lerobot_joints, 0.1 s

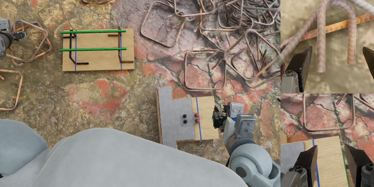R joints -67 14 -20 136 77 -16 45, 309 -209 266, 55 15 -82, 26 -96 0, 33. L joints 44 -35 24 -32 -88 13 9, 405 713 23, 48 22 -85, 46 -89 3, 62. Camera 108 20 1174, 18 6 -98, 31 -95 0
{"right_j1.pos": -66.6, "right_j2.pos": 13.6, "right_j3.pos": -19.6, "right_j4.pos": 135.8, "right_j5.pos": 76.6, "right_j6.pos": -16.1, "right_j7.pos": 44.7, "right_grip.pos": 33, "left_j1.pos": 43.6, "left_j2.pos": -35.3, "left_j3.pos": 24.3, "left_j4.pos": -32.2, "left_j5.pos": -88.4, "left_j6.pos": 12.8, "left_j7.pos": 8.9, "left_grip.pos": 61}

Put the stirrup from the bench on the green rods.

{"right_j1.pos": -66.6, "right_j2.pos": 13.6, "right_j3.pos": -19.6, "right_j4.pos": 135.8, "right_j5.pos": 76.6, "right_j6.pos": -16.1, "right_j7.pos": 44.7, "right_grip.pos": 34, "left_j1.pos": 42.9, "left_j2.pos": -36.3, "left_j3.pos": 24.7, "left_j4.pos": -30.2, "left_j5.pos": -87.8, "left_j6.pos": 12.5, "left_j7.pos": 9.9, "left_grip.pos": 63}
